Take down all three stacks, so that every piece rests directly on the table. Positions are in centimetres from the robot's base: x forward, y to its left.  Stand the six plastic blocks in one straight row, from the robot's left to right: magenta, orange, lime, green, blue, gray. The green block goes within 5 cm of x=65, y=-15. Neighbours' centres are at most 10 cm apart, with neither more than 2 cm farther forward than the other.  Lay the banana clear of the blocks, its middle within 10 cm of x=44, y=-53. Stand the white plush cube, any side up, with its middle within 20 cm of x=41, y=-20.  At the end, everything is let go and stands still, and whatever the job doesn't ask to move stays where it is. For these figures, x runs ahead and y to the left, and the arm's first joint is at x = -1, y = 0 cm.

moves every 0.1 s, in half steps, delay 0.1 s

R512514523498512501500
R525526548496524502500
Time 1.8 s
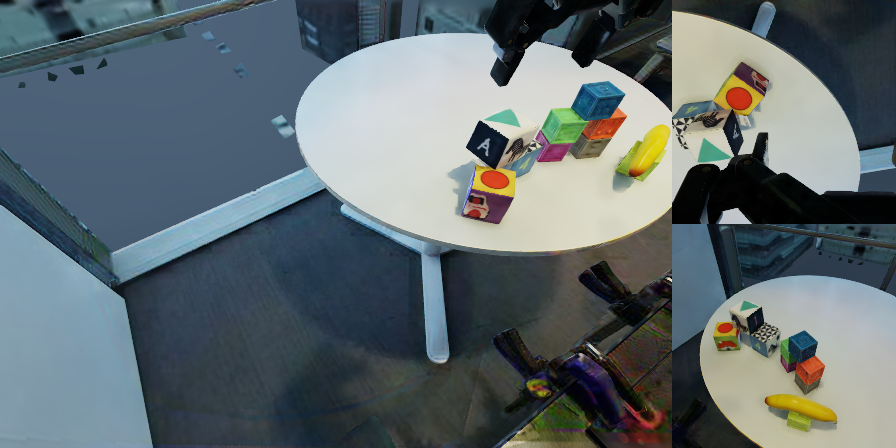C551 R548546328494598519404500471089e627450228

R543544581492548502500
R556558604490566503500
R558564617488578502500
R552562619486582503500
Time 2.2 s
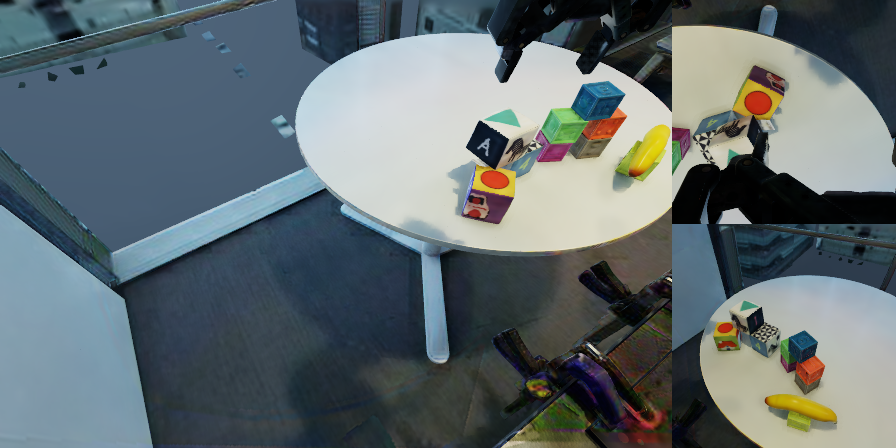C551 R556553339497599517400497499089e622449236

R546560616486586503500
R542556613487586505500
R542558613487588505500
R542560613487588505500
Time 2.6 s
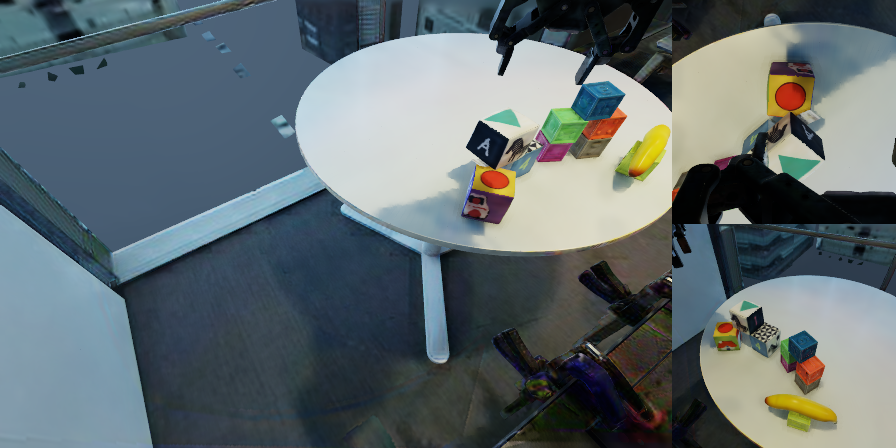C551 R564562354500599510409496541089e616449251

R546568616486588503500
R548576619486588503500
R548596619486578503500
R547614618488568502500
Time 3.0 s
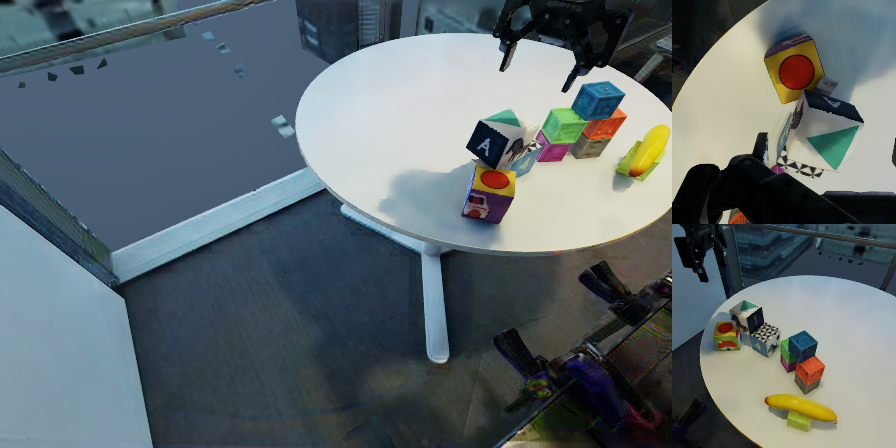C551 R571571368500600505431497572089e614451267

R531620588491546500500
R515618558495526498500
R501580531497514499500
R495540516499508498500
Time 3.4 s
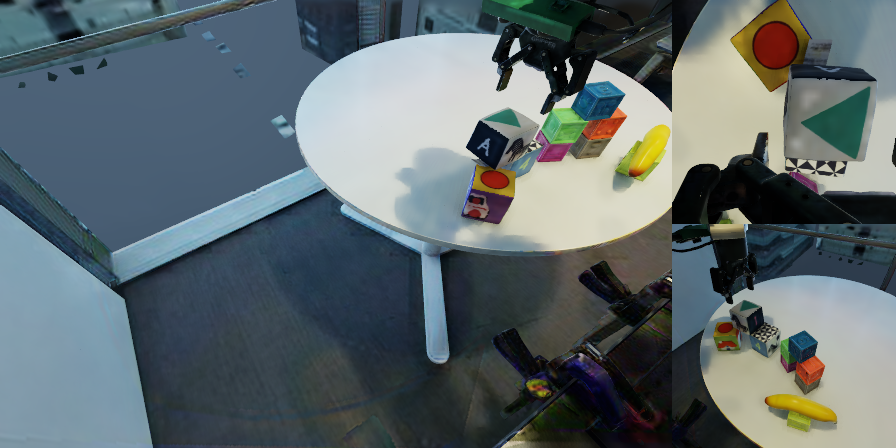C551 R577588379499600500448499586089e612458284

R497508511
R500492509
R501490506
R502492504
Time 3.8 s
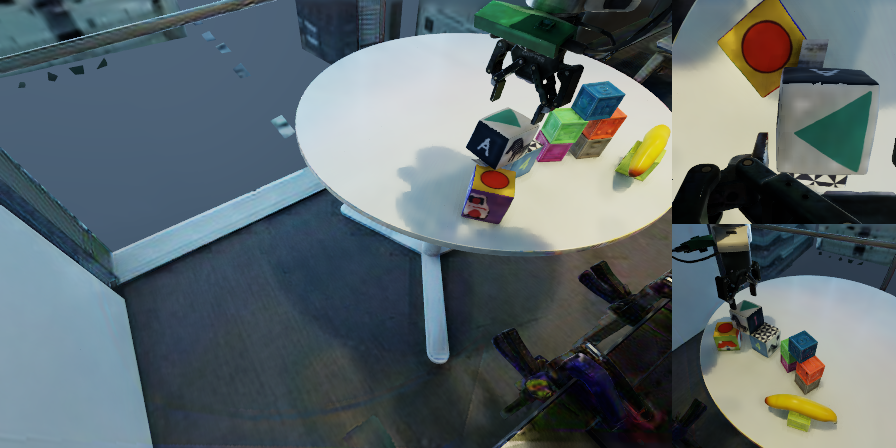C551 R576592381499600500450499586089e611460288

R503496501
R503498496
R503498496
R504498495
